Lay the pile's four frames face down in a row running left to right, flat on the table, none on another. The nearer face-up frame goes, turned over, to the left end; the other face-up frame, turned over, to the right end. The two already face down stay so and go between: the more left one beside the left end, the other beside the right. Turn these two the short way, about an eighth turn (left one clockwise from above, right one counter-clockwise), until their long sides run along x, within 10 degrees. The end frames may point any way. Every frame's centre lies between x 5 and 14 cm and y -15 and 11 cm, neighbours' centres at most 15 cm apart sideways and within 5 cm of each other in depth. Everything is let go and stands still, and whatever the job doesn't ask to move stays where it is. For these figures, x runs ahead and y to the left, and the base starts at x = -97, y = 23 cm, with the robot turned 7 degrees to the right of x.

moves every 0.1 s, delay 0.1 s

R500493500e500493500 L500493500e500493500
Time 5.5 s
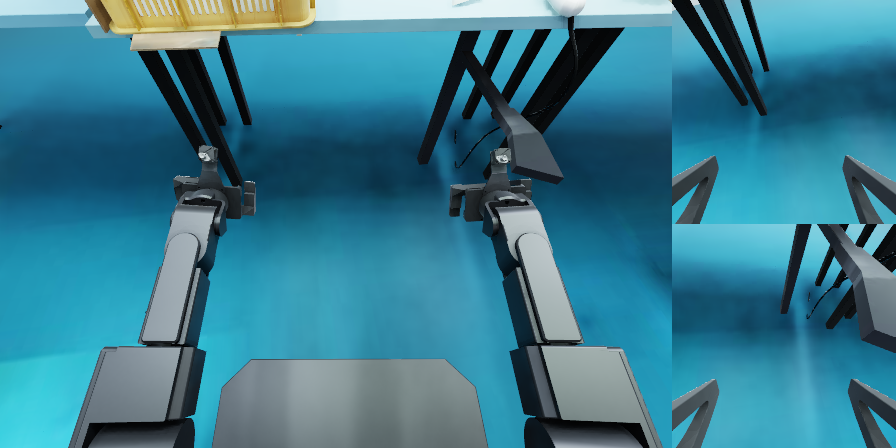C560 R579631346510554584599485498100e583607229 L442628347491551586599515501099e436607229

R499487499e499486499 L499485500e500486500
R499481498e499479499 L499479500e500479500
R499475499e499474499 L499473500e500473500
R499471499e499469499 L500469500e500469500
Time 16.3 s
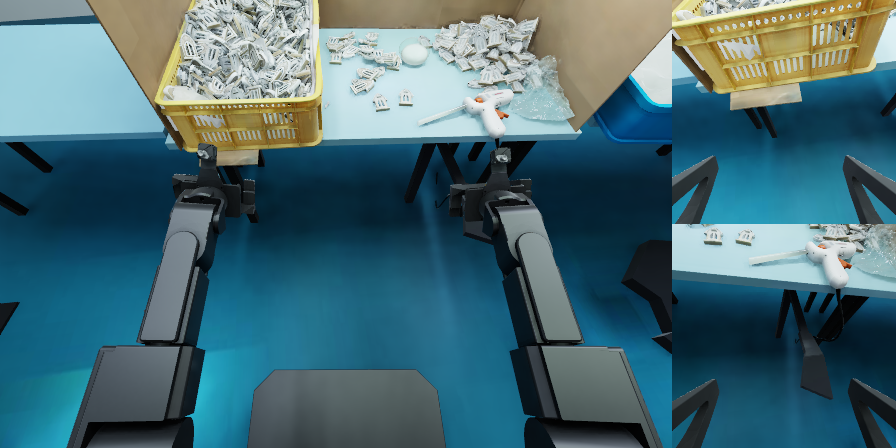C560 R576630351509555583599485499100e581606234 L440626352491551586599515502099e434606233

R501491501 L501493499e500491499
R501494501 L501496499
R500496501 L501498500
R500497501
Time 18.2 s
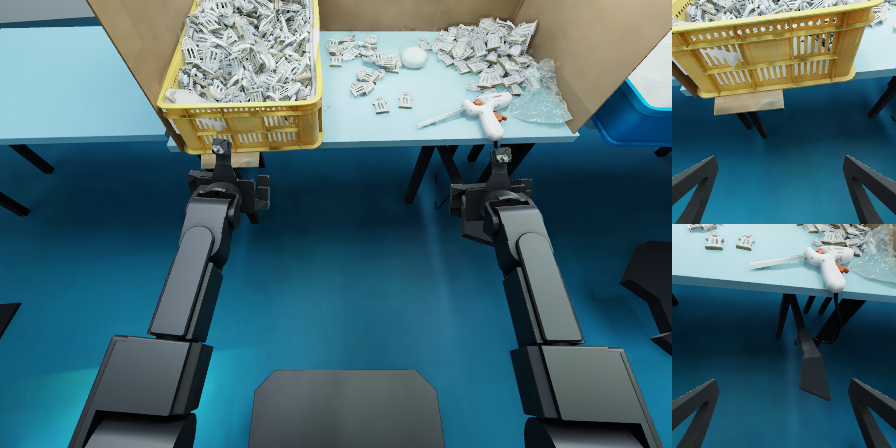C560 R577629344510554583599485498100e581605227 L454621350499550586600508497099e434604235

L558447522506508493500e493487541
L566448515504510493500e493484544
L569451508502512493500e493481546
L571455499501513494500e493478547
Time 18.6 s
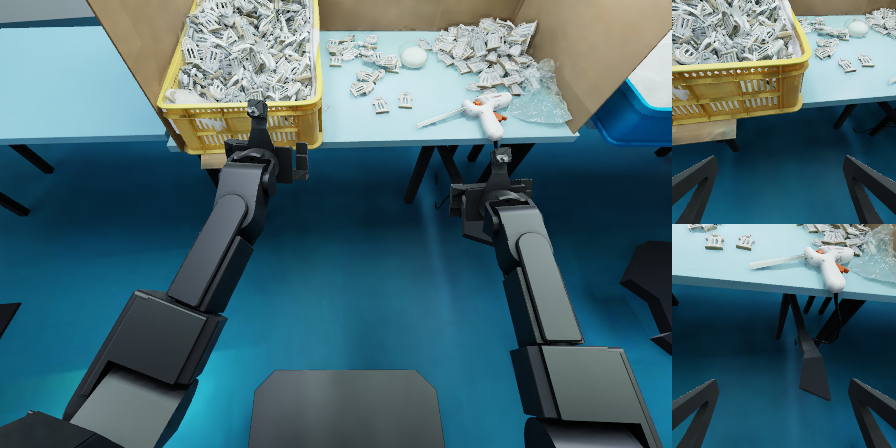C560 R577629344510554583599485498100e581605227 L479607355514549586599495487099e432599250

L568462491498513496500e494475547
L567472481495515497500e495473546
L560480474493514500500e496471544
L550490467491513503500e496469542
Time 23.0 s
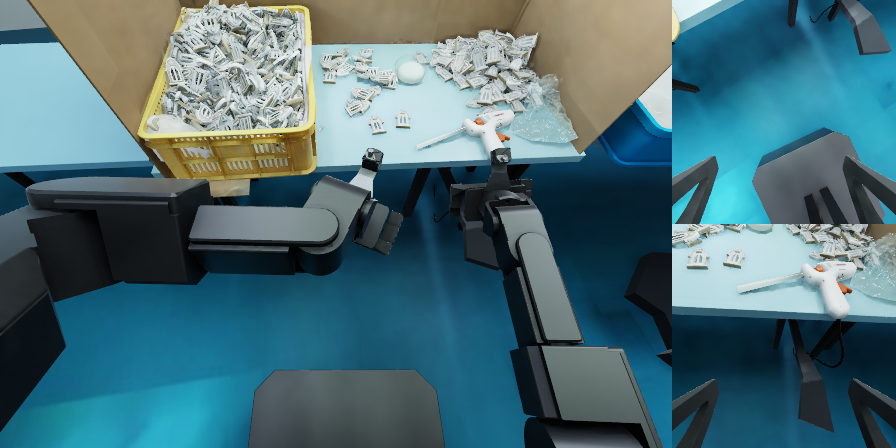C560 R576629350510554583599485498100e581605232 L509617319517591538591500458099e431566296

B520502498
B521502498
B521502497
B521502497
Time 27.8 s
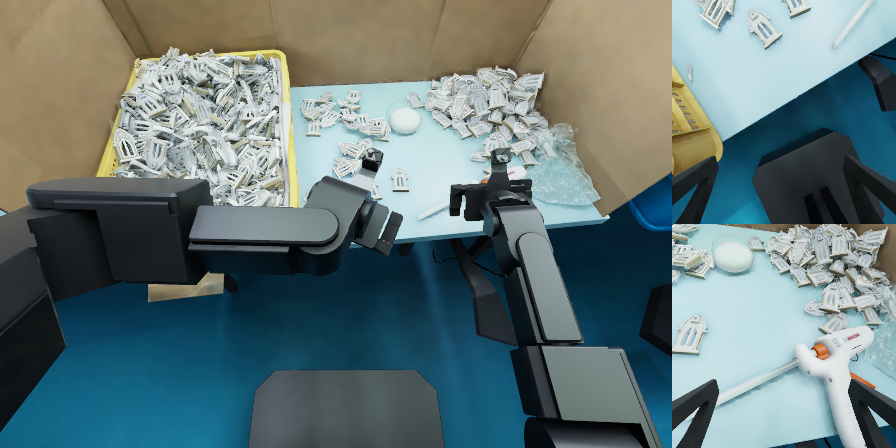C560 R576630350511554583599485497100e579606233 L509617320518591538590500457099e430567299

B520500497
B520500498
B520500498
B520500498
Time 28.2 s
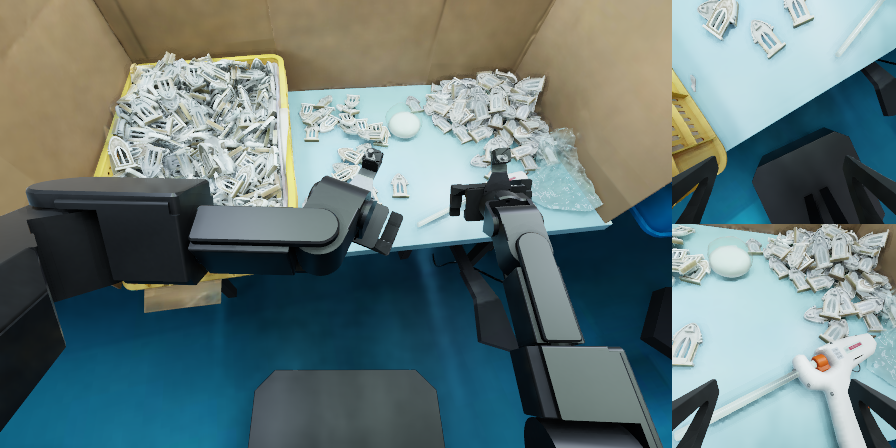C560 R576629350510554583599485498100e579606232 L508617319518591538591500458099e430566297

B521500498
B521500497
B521500497
B521500497
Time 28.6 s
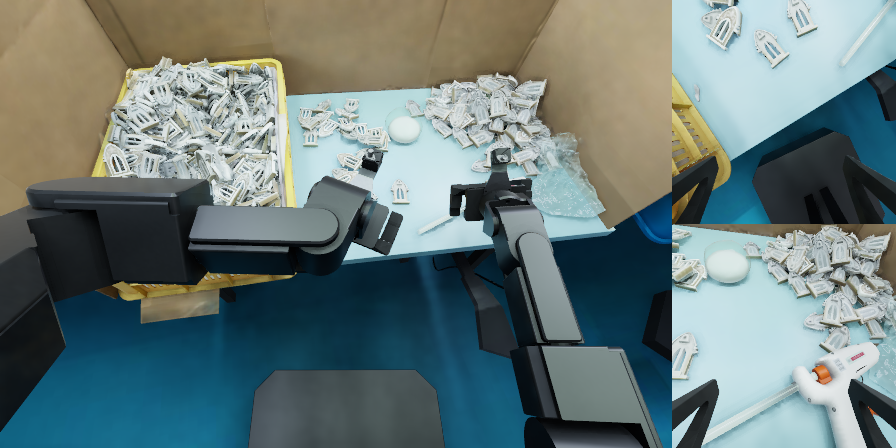C560 R579631350511554583599485497100e581607233 L511618320518591538590500457099e432567299

B521500498
B521500498
B521500498
B520499497
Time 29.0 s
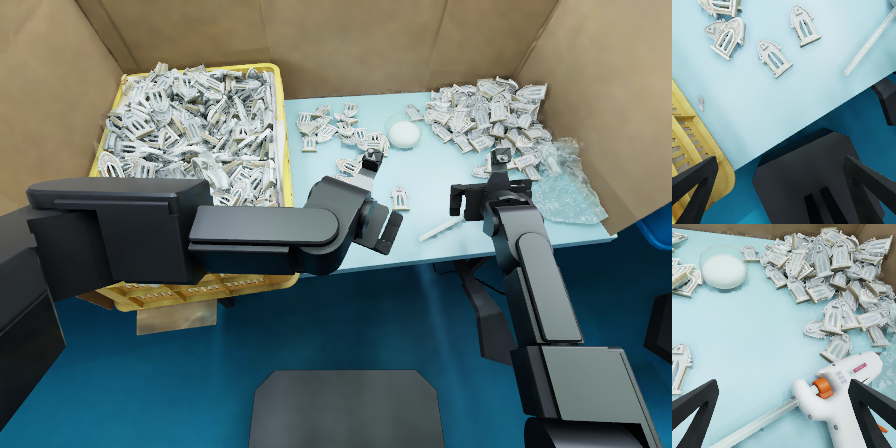C560 R577629351510554583599485498100e581605233 L509617320518591538591500458099e431566298

B520499497
B520499498
B520500498
B521500498
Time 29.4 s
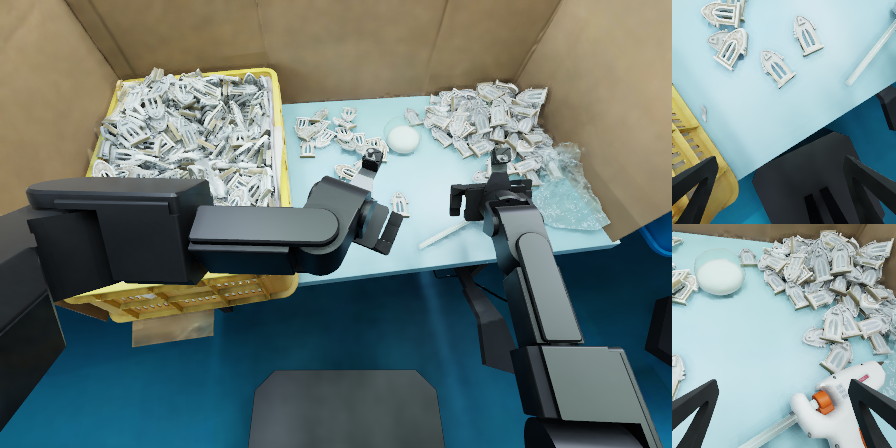C560 R577631344510554583599485498100e581607227 L510618313518591538591500458099e431567291

B521500498
B521500497
B521500497
B521500497
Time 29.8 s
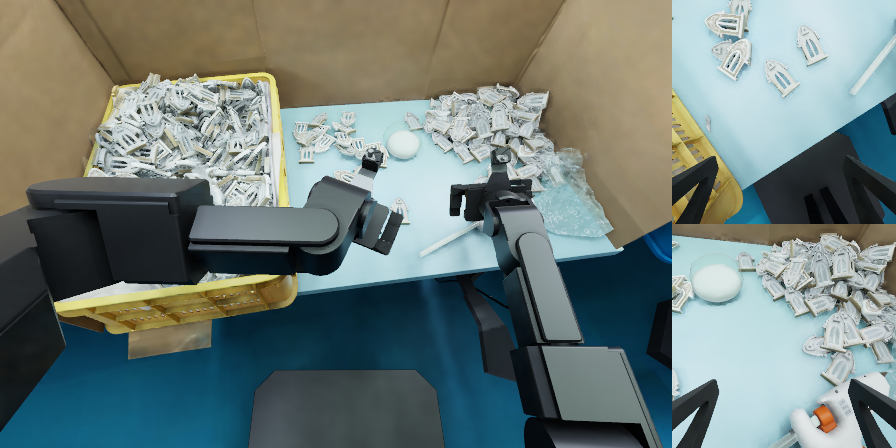C560 R576629349509554583599485499100e580605232 L509616318517591538591500458099e430566296

B521500498
B521500498
B521500498
B520500498
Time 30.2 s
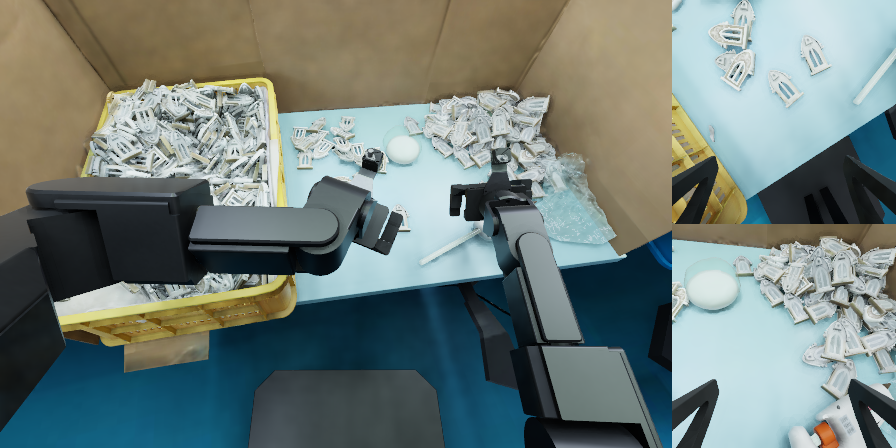C560 R577630350510554583599485497100e580606232 L510617319518591538590500457099e431567298

B520500497
B520500497
B520499497
B521499498
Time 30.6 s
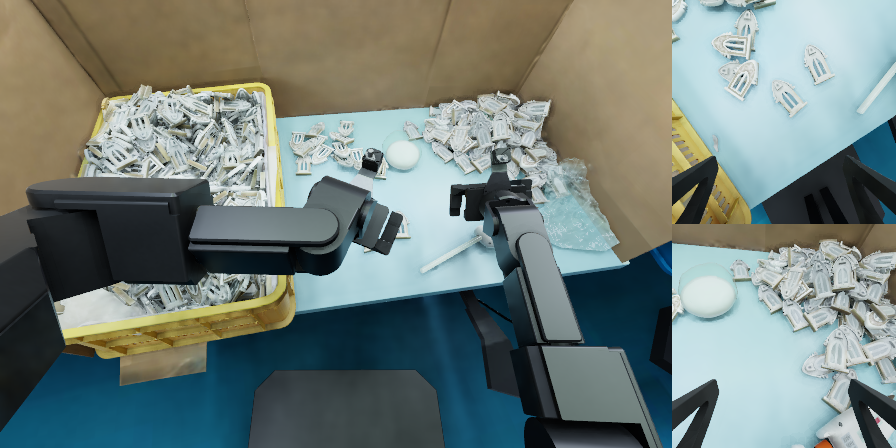C560 R575629350510554583599485498100e579605233 L508616319517591538591500458099e429566297

B521499498
B521500498
B521500497
B521500497
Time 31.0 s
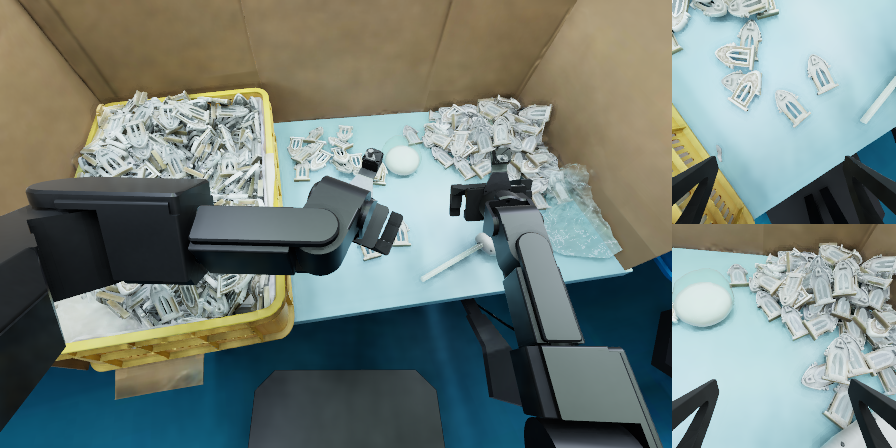C560 R578632356509554583599485499100e583608238 L511619324517591538591500458099e433568302

B521500498
B521500498
B521500498
B521500498
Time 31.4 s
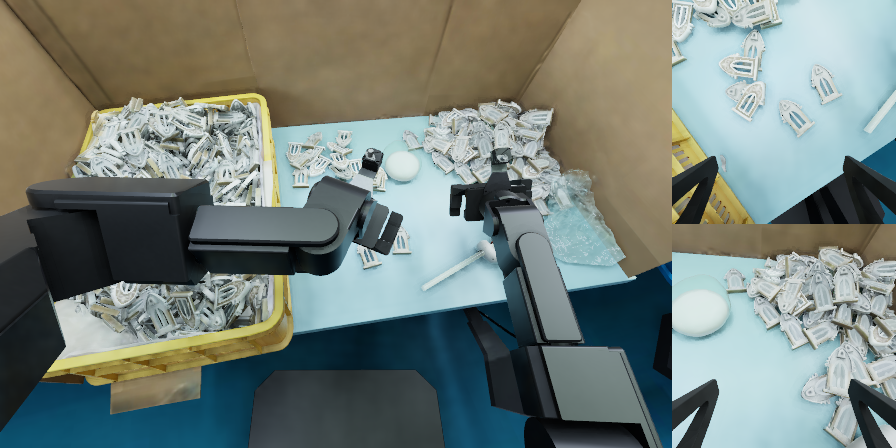C560 R576629355510554583599485498100e581606237 L509617324517591538591500458099e431566302

B520500497
B520500497
B520500498
B521500498
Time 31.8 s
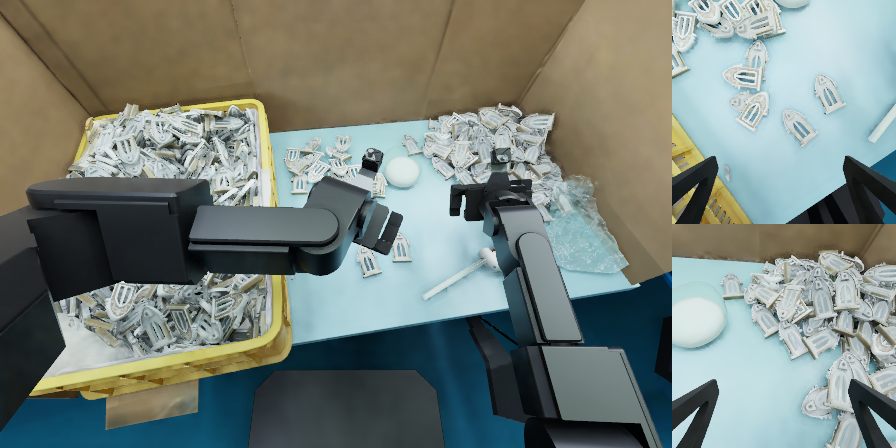C560 R577629350510554583599485498100e581605232 L510617319518591538591500458099e431566297

B521500498
B521500497
B521499497
B521499497
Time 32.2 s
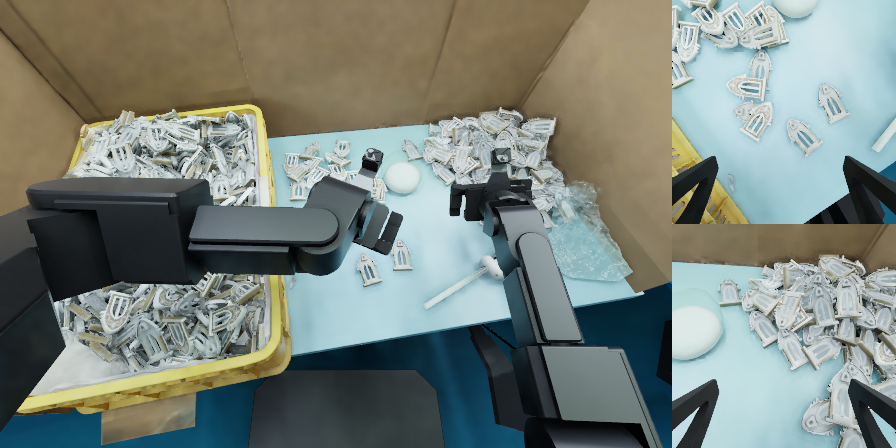C559 R578628350511554583599485497100e580605233 L510616320518591538590500457099e431565299

B521499498
B521500498
B521500498
B521500497
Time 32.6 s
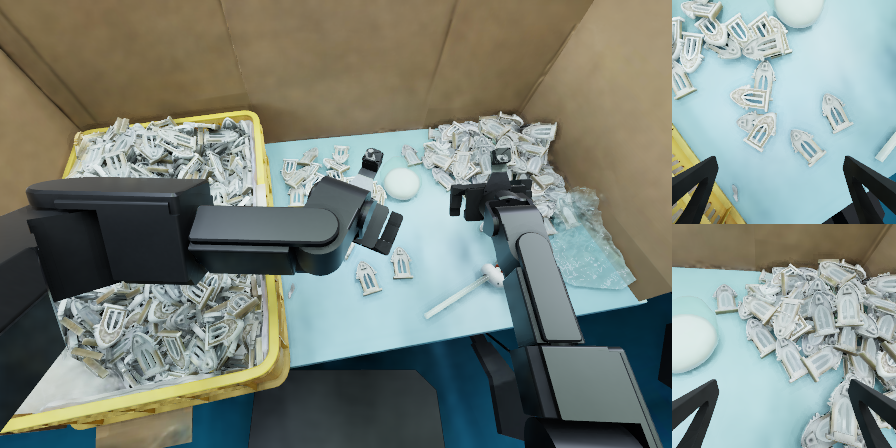C560 R578629350509554583599485499100e583605233 L512616318517591538591500458099e433565296

B521500497
B521500498
B515500498
B510499499
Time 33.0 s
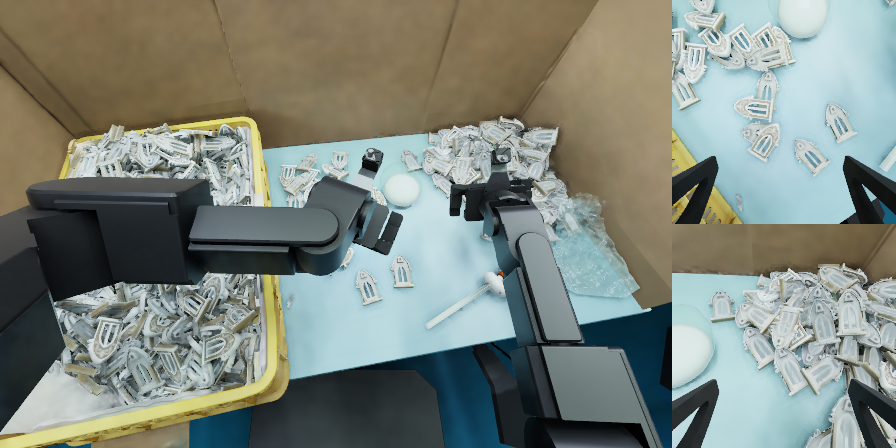C560 R577629349510554583599485497100e580605231 L509616318518591538590500457099e430565296

B506499500
hold
hold
hold
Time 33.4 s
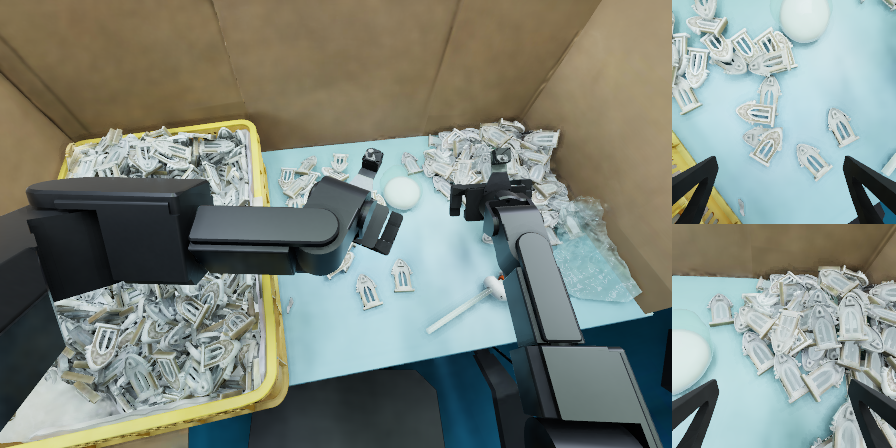C560 R579629349510554583599485498100e582605232 L512617318518591538590500457099e432566297

hold
L496511506497502502500
L492522512494503503500
L483530523492501505500
L478536525491500507500
L480532524493499506500
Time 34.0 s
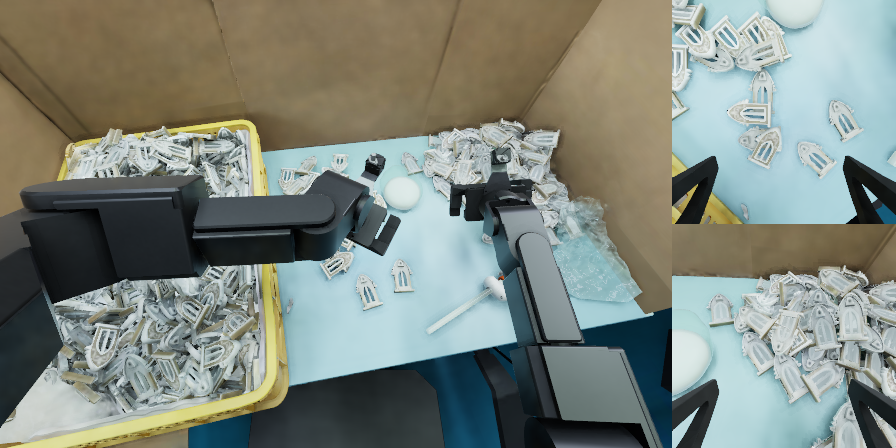C560 R579629349510554583599485498100e582605232 L511625322517595526586498449099e431566296

L482532522493500506500
L484532521493501506500
L485529520494500506500
L491525516496499504500
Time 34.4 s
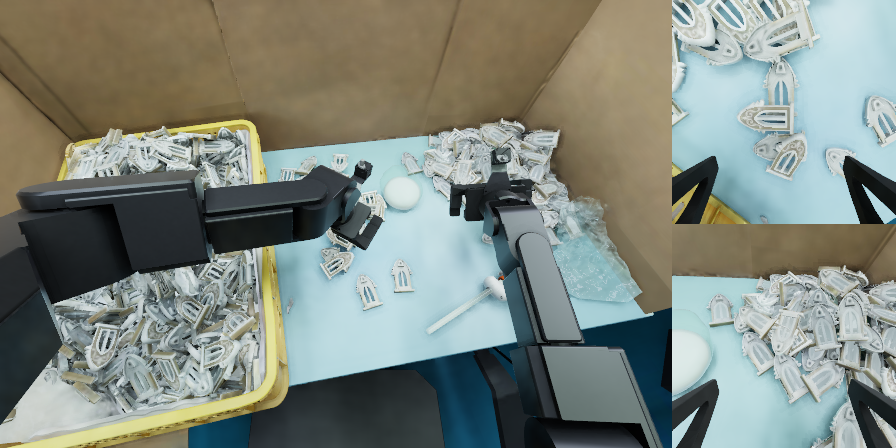C560 R579629349510554583599485498100e582605232 L504638328511598516584499446099e432566296

L498520511498500502500
L499519507498500501500
L498517504
L499516501
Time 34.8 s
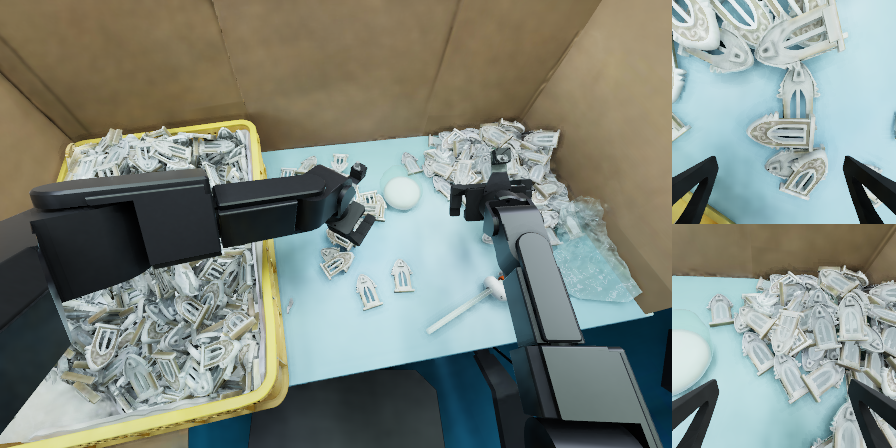C560 R579629349510554583599485498100e582605232 L503643332510598514584499446099e434567297

L501514499498499501500
L503512498
L503511498
L501511497
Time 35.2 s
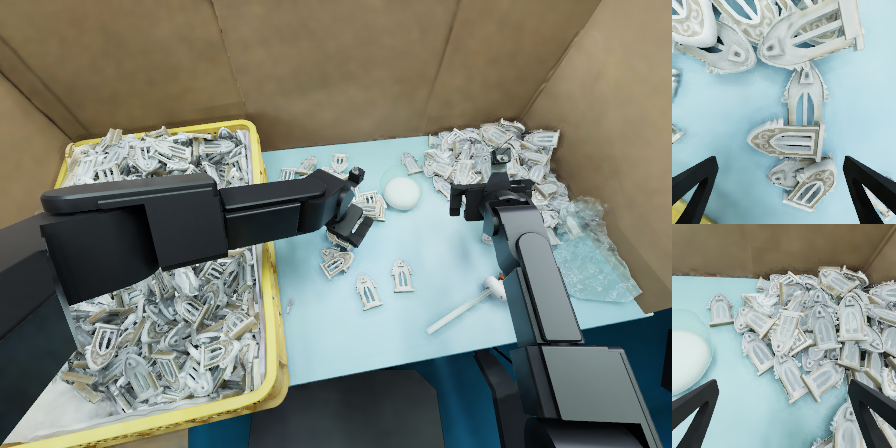C560 R579629349510554583599485498100e582605232 L503647332510599514584499446099e435568296

L501512497
L502510498
L503507497
L503504497
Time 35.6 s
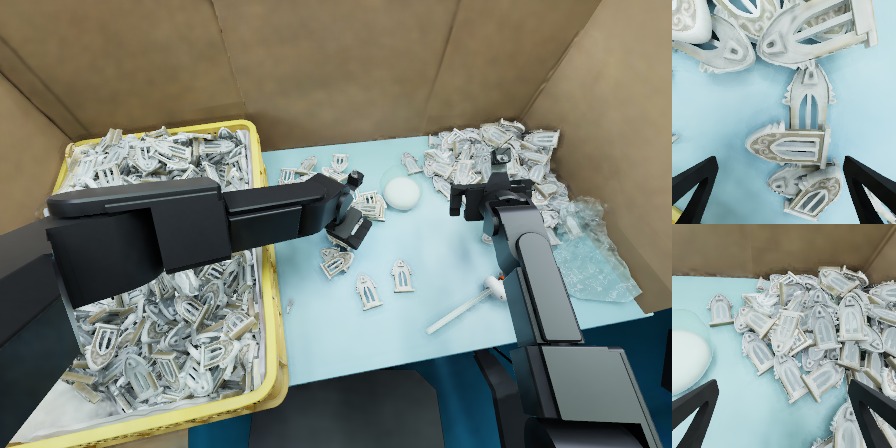C560 R579629349510554583599485498100e582605232 L503649332510599513584499447099e436569296

L503504497
L503503497
L503503497
L502502497
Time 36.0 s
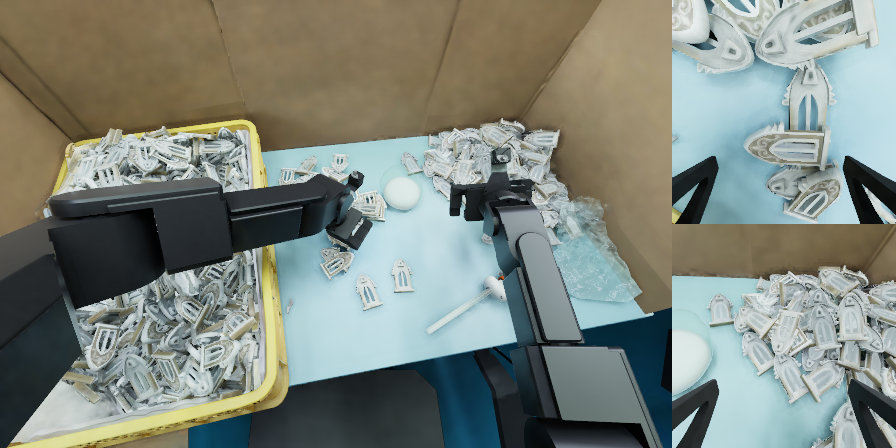C560 R579629349510554583599485498100e582605232 L503650332510599513584499446099e436569296

hold
hold
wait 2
L501504499497501498500
L501508499495501497500
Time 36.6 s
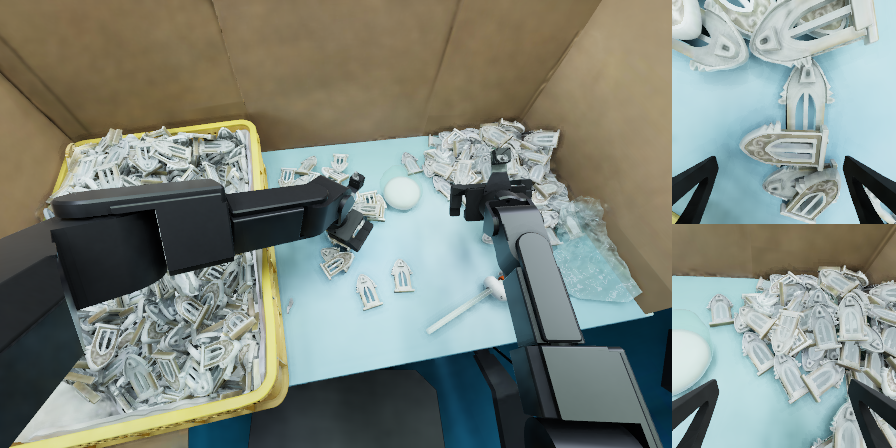C560 R579629349510554583599485498100e582605232 L504651330511599510584496445099e437570295

L498509502496499498500
L498506504498498498500
L499502503
L500502502
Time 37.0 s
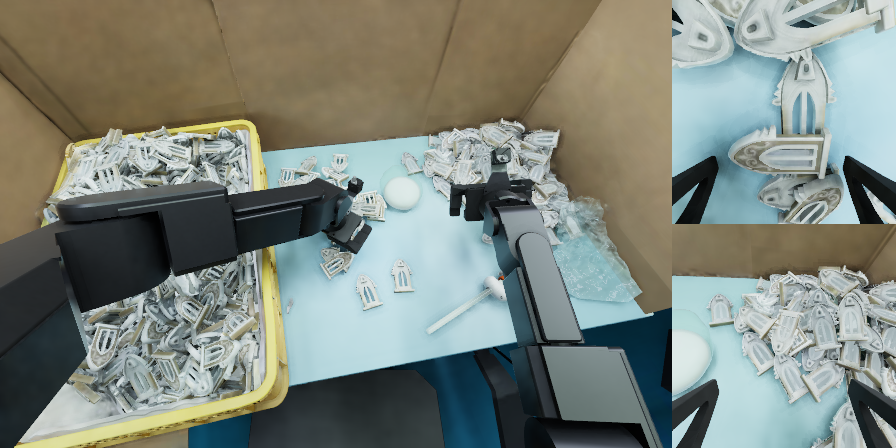C560 R579629349510554583599485498100e582605232 L503655330513599507584493446099e437571295

L501503502
L501504502
L500505501
L500502501
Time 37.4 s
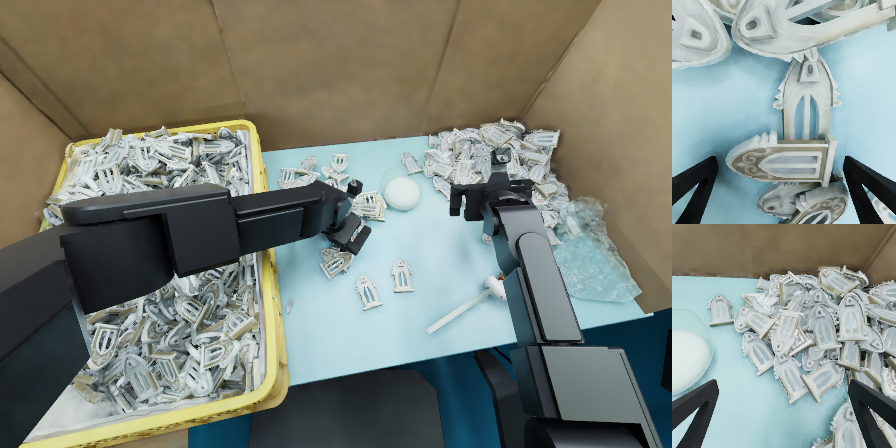C560 R579629349510554583599485498100e582605232 L504657331513599507584493446099e438571295

hold
L500498502
L501498502
L500498502
L500498502
L500498501
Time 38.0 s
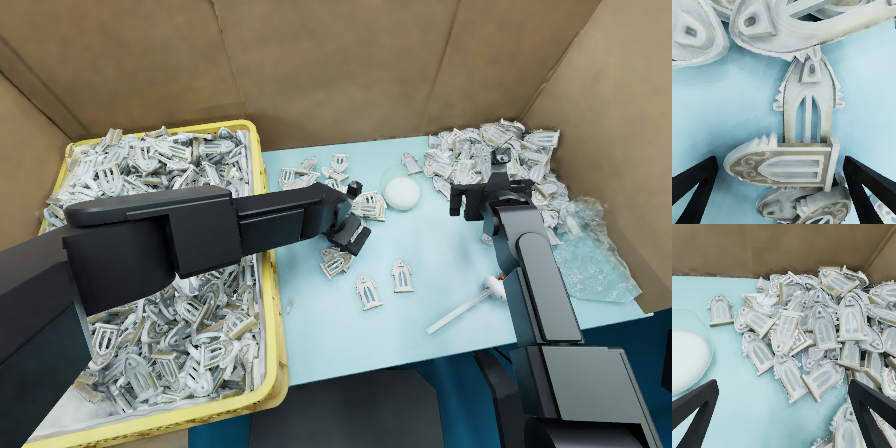C560 R579629349510554583599485498100e582605232 L503657331513599507584492446099e439572295

L500498501
L500498501
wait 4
L501498502
L502498503
L502498503
L501499502
L500499501499500500463
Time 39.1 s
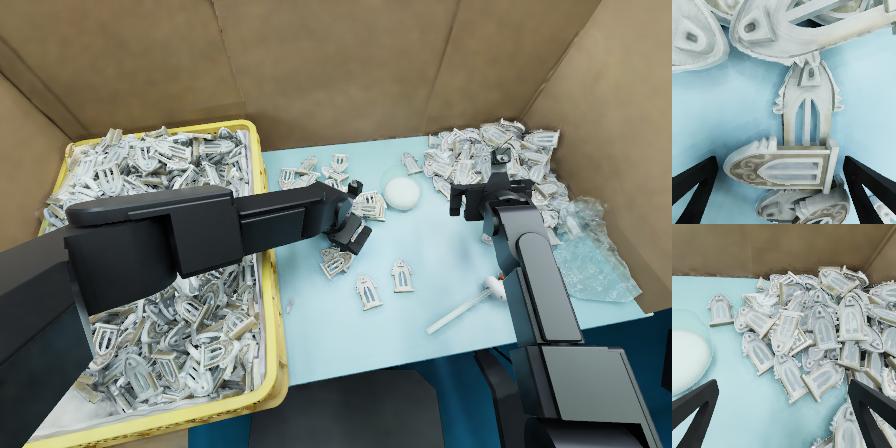C560 R579629349510554583599485498100e582605232 L504657331514599506584492446099e439572295

L500498501500500500463
L501498501500500500476
L501498501500501500491
L501498501500501500491
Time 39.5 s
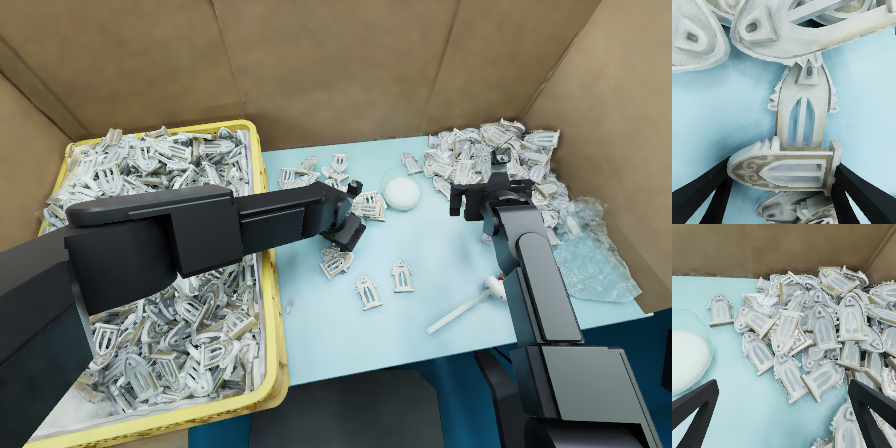C560 R579629349510554583599485498100e582605232 L504657331514599506584492446072e439572295

L500498501500500501491
R496496498498499503467 L499494502
R492493496497497507467 L500490501
R488485496496496511479 L501481501
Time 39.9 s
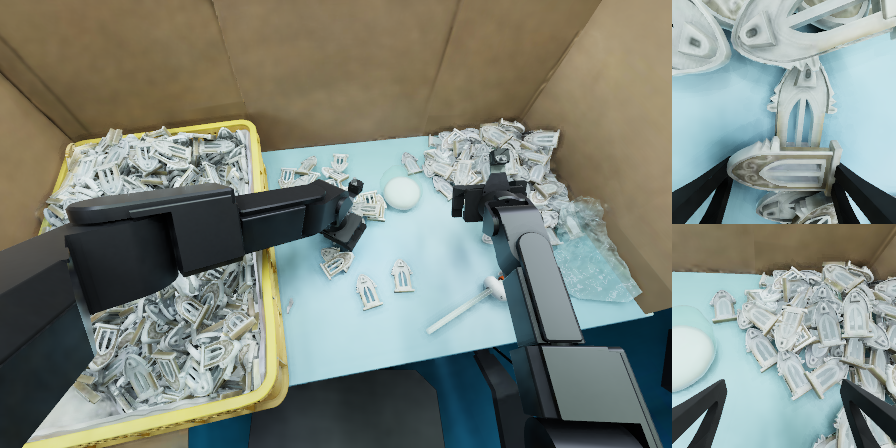C560 R576630348505558581600490501067e582606231 L504656332512599506584493447072e439571295

R489480494495495513500 L501474499
R489478495496495513500 L503465499504505493490
R491479495496496512500 L501460500506507489490
R496484498498497508500 L497470499504505492490
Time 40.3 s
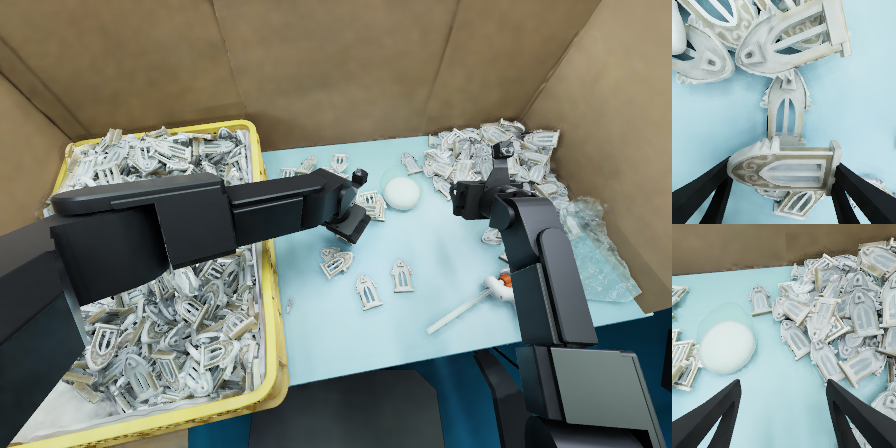C560 R569626344486566574599511508065e582606231 L506646332519598509581489443072e435568296

R495482500498497508500 L502474499506506490490
R491481497495495513500 L507475498507509486490
R490478497495495514500 L503474496507509485490
R492478498495495513500 L499478497507508486490
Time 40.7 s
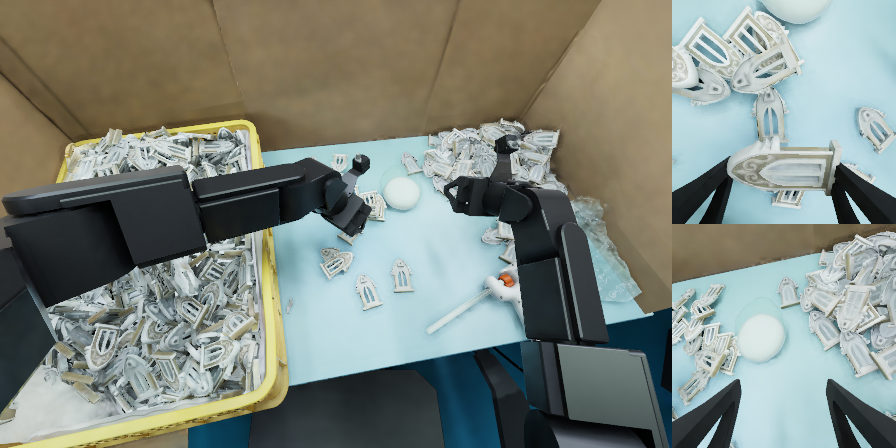C560 R564622342470568567595529513065e582605233 L509636333536592515572483433072e426565294

R490479497495495514500 L501478496508509485490
R491480498495495513500 L502479494507509485490
R490481497495495514500 L500481494507508486490
R488481497494495515500 L500482495507508486490
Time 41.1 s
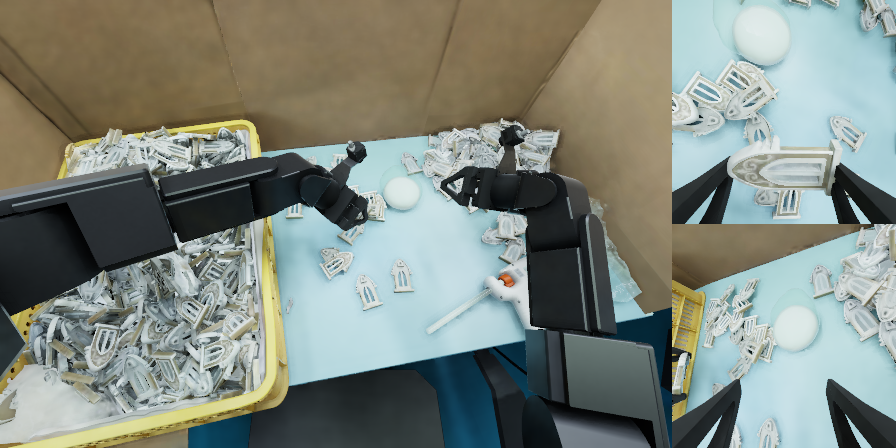C560 R558616339450565557585550518065e582605235 L512627334558579519558477422072e418563292

R488483496494495515500 L500482494507509486490
R487483497494495515500e511495509 L499483496507509487490
R487485497493495515500e517493508 L497484497507508487490
R489489494492492511500 L497484500508507487490
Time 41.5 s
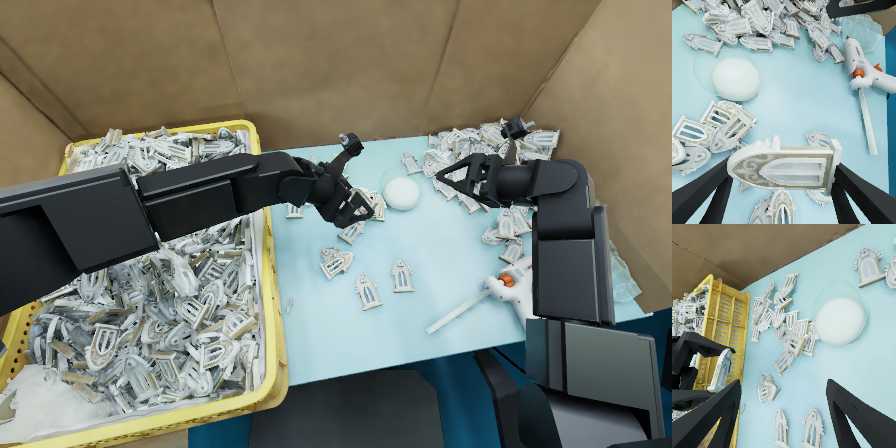C560 R552609337431556547569570518065e582605238 L516617331577562516539475411072e414562290

R490489495492493512500 L494486503507506488490
R487488496493494514500e514493508 L493488503507507488490
R487488496493495515500e518492507 L494487504508507488490
R489492492492492511500 L494486506507506488490
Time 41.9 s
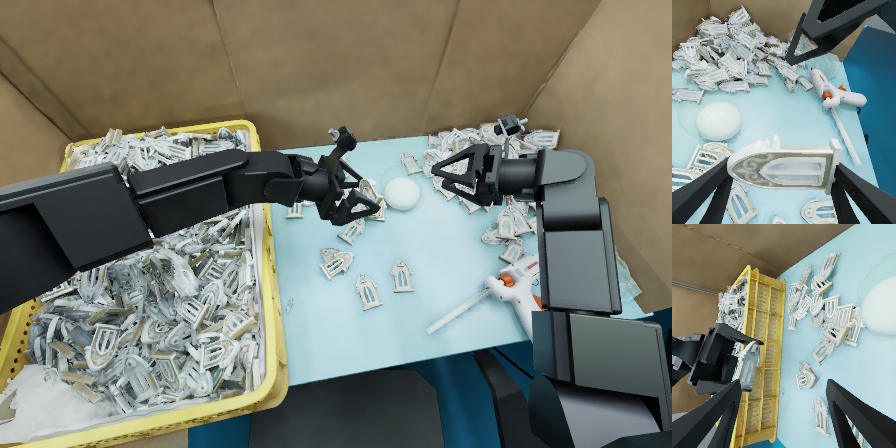C560 R546603334416543534550585516065e586603241 L519610330590542511521478405072e413562289

R490489494492493512500 L495484507508506488490
R486487496492494514500e510494508 L498482507508506488490
R483486496492494515500e511493507 L501481505508507487490
R485492492492492511500 L505479504508508487490
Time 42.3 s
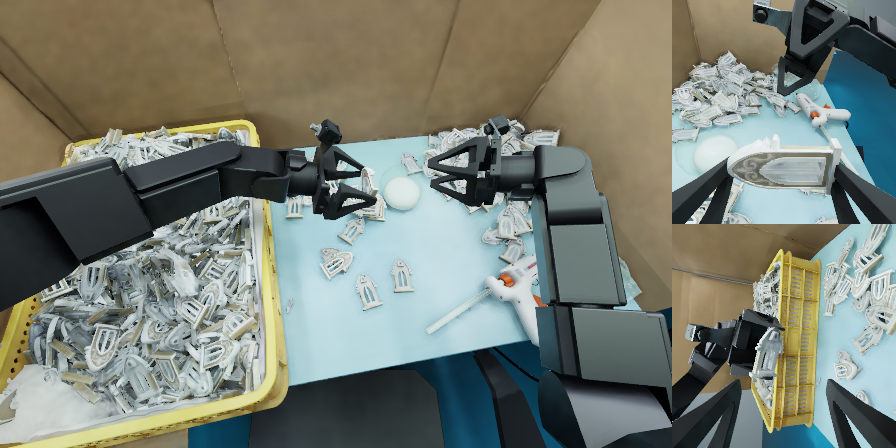C560 R539598331406527522529595510065e588602243 L518602330597522504507487401072e414561290

R488489494492494513500 L506479504507508487490
R484487495492494514500e505496506 L504479506508507487490
R477488496493495513500e506495508 L503485506506505491490
R478496496495495506500 L501491504504503495490
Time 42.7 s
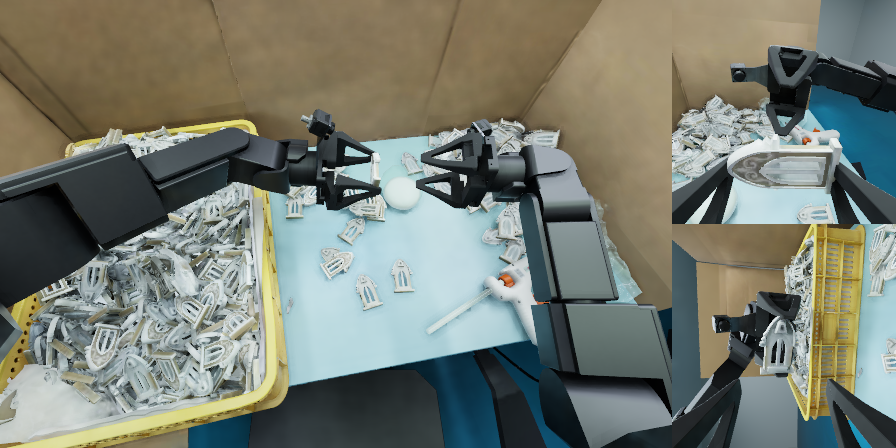C560 R532592328401509512509600502065e589601245 L521594330600504494494496400072e417561293

R484496498496497505500 L501493502503502496490
R489497500497498504500e509494507 L500495502501501497490
R486497501499498502500e514491509 L500498502
R491504500500498497500 L500498502
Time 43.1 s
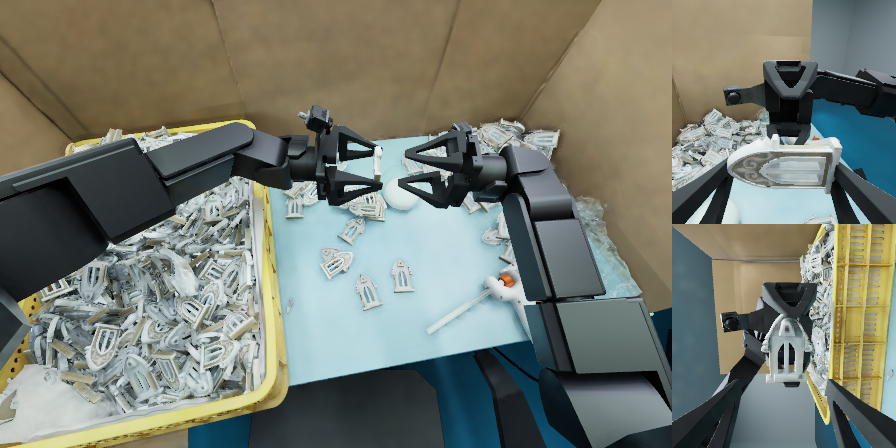C560 R526591327400503508503600499065e590600246 L521593331600500492492498400072e419561294

R495503502
R493502501e511493506
R492501501e513491507
R494504499499498497500
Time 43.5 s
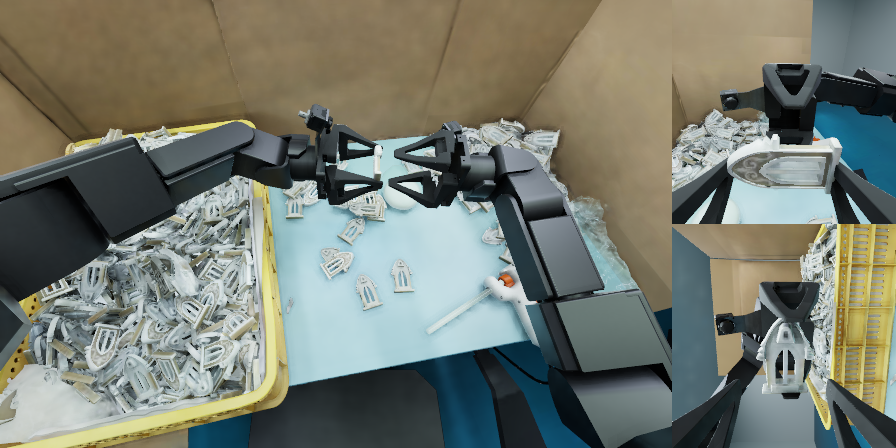C560 R523591328400503508503600499065e592599248 L521592331600500492492499400072e419561294

R496502502
R496502501
Re508494504
Re508494504
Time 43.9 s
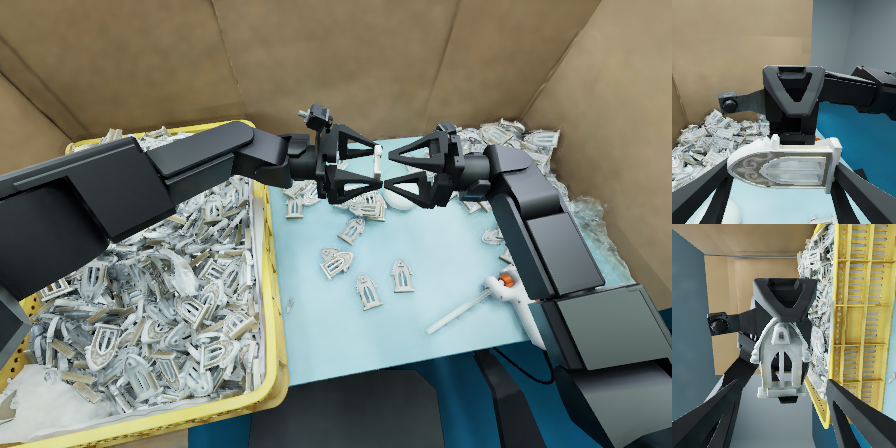C560 R521591328400503509503600499065e594598249 L521592331600500492492499400072e419560294

R502502500
R504501502
R503501502
R503501502
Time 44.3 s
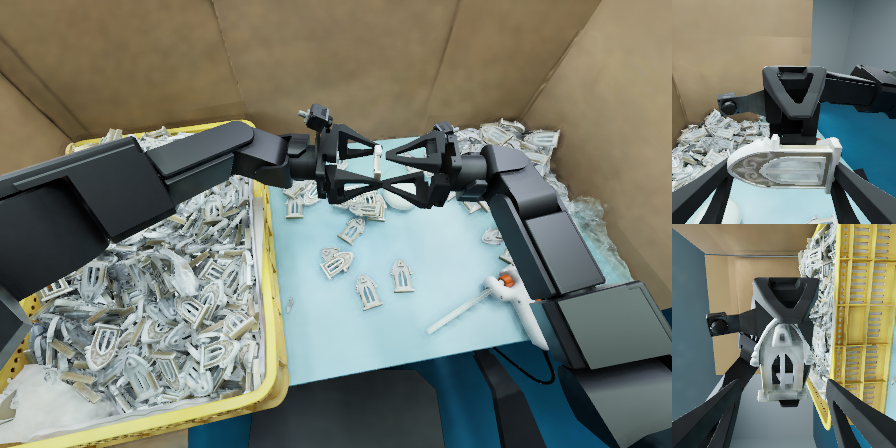C560 R521591328400503508503600499065e595597250 L521592331600500492492499400072e419560294

R502501500
hold
hold
hold
